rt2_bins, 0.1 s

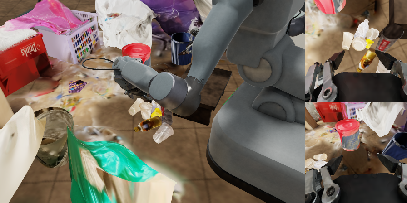R 415 -220 212, 80 10 -60, 13 -99 1, 101. L 400 160 119, 13 -48 -86, -97 -26 0, 90. Camera -255 994 928, 46 -65 -61, -81 -58 0

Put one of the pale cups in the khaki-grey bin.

0 128 128 128 128 128 128 0 130 122 116 128 128 128 28
